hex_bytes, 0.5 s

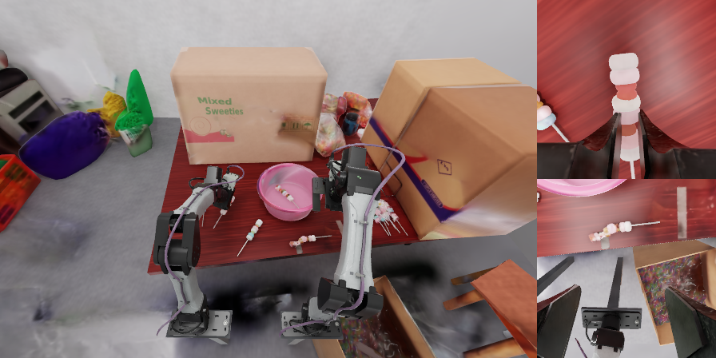R 214 586 384, -1 88 47, 100 2 -1, 87. L -167 814 542, 23 84 49, 91 -1 -41, 15. Camera 889, 2 76 65, 100 -2 0

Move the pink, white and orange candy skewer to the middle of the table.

8008008008008008000007F48059AA8A984870DDB0
